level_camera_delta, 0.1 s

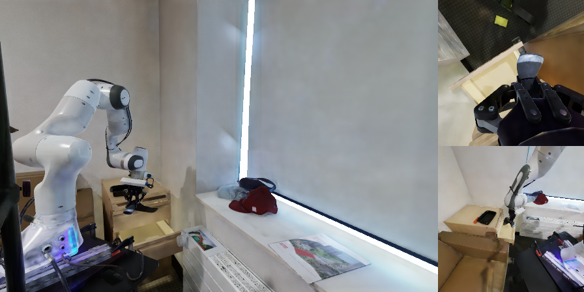R -499 524 1236, -14 99 -8, -99 -14 -5, 26. Camera 540, 0 13 99, 100 -2 0

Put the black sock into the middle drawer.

R500547531502506501474
